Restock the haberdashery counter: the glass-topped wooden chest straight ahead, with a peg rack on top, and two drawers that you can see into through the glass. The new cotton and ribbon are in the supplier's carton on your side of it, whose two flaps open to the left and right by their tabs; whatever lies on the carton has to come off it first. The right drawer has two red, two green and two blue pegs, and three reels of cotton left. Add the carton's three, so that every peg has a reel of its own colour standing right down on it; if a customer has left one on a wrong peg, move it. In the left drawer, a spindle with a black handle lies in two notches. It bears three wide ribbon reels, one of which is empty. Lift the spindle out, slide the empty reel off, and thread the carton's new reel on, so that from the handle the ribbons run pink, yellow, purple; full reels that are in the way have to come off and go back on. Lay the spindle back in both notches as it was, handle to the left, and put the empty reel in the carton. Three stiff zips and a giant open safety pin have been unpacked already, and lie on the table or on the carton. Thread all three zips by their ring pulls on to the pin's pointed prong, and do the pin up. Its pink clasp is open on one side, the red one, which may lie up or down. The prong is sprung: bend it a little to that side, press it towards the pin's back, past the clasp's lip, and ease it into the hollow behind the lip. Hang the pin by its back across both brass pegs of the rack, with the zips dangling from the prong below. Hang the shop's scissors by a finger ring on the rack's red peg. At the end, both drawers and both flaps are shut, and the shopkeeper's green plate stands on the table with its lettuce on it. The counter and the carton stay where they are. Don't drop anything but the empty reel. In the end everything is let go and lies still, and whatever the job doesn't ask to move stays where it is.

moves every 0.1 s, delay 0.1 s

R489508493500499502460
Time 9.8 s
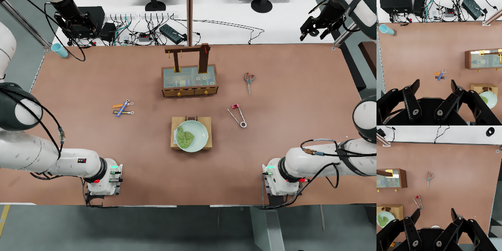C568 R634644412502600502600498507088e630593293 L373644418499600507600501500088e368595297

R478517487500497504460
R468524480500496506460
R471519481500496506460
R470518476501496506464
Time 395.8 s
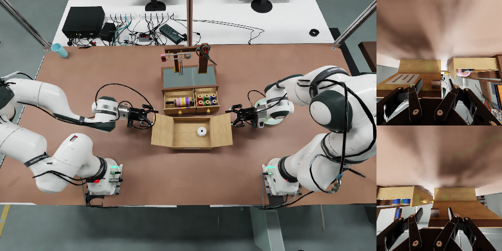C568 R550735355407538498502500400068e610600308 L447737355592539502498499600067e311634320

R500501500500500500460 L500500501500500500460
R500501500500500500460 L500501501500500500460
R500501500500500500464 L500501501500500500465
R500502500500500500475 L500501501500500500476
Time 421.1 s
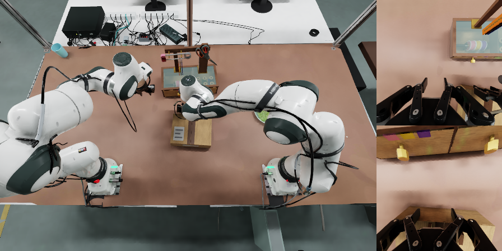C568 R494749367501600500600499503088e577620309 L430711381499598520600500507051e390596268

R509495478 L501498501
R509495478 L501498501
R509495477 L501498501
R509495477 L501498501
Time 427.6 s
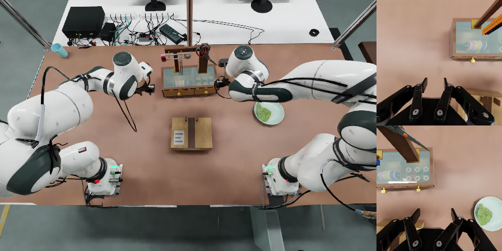C568 R550712391502598520600497506088e617595296 L430711381499598521600500507051e390596268

R506496494501496502500
R504496493501497502500
R504496493501497503500
R504496493501497503500
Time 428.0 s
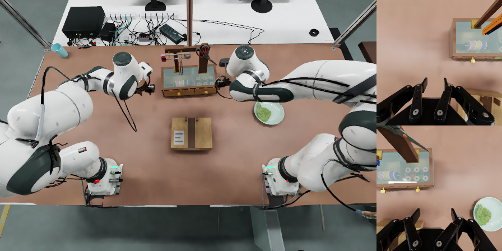C568 R550711392502598521600497506088e617595295 L430711381499598521600500507051e390596268

R504496493501497502500
R503497494
R501498496
hold
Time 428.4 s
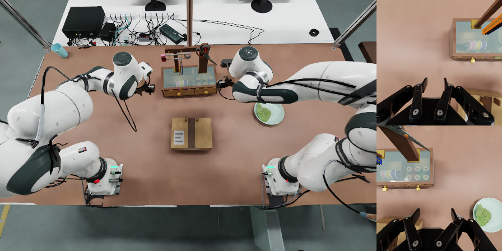C568 R552710390500598521600499508088e620594294 L430711381499598521600500507051e390596268

hold
R498502502
R499502503
R499502503
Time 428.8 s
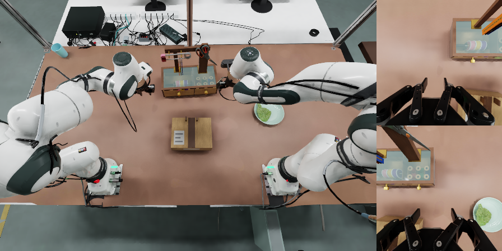C568 R552710389499598522600499509088e621594293 L430711381499598521600500507051e390596268

R499502503
R499502503
R499502503
R499502503
R499502503
R498501503
R498500503
R499499502
R499499502
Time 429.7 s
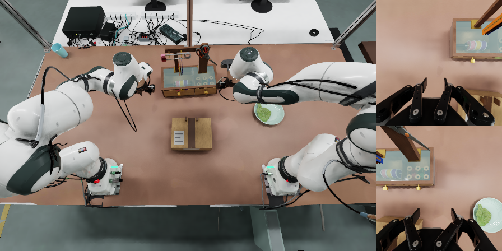C568 R552711390499598522600499509088e620594293 L430711381499598521600500507051e390596268

hold
hold
hold
hold
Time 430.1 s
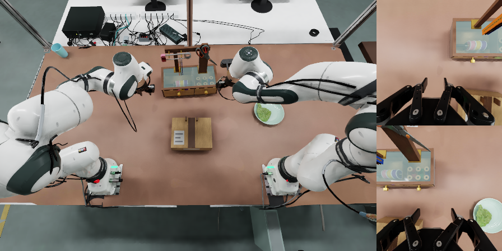C568 R551710390499598522600499509088e620594294 L430711381499598521600500507051e390596268

hold
hold
hold
hold
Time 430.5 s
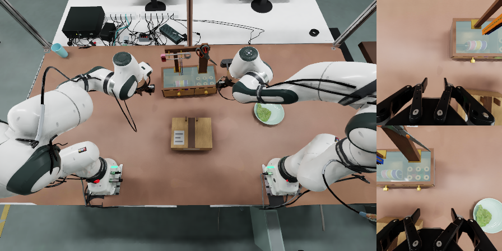C568 R551710390499598522600499509088e620594294 L430711381499598521600500507051e390596268

hold
hold
hold
hold
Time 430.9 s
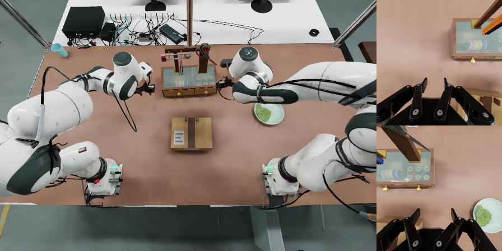C568 R551710390499598522600499509088e620594294 L430711381499598521600500507051e390596268

hold
hold
hold
hold
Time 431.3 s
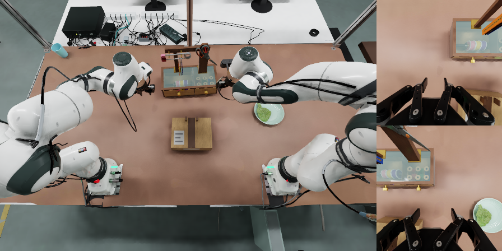C568 R551710390500598522600498509088e620594294 L430711382499598521600500507051e390596268

done
